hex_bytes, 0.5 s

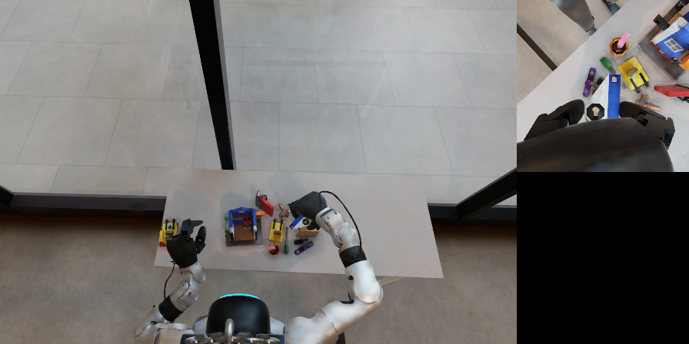R 154 930 302, -9 97 -21, -73 8 68, 40, tips -21 62 130, -23 109 125, -51 43 53. L -156 892 273, 44 30 84, -34 -82 47, 16, tips 19 70 124, 14 87 122, 47 33 51. Camera 1110, 1 89 45, 100 -2 0

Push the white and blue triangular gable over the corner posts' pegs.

A137F3710A1C693429FFF800800800800800800800800800800800800800800800C91800800800800800800800800800
